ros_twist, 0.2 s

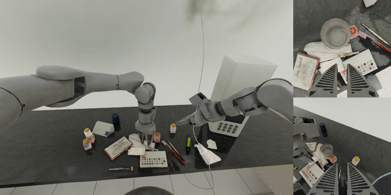R 389 -154 202, 51 43 -75, 65 -76 0, 25. L 342 34 78, 0 0 -100, -43 -90 0, 29. Base. Camera -116 26 650, 86 1 -50, 2 -100 1

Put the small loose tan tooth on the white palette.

right_twist: {linear: {x: 0.000, y: 0.000, z: 0.000}, angular: {x: 0.00, y: 0.00, z: 0.00}}
right_gripper: {position: 0.025}
left_twist: {linear: {x: 0.000, y: 0.000, z: 0.000}, angular: {x: 0.00, y: 0.00, z: 0.00}}
left_gripper: {position: 0.029}
cmd_vel: {linear: {x: 0.041, y: 0.000}, angular: {z: 0.00}}
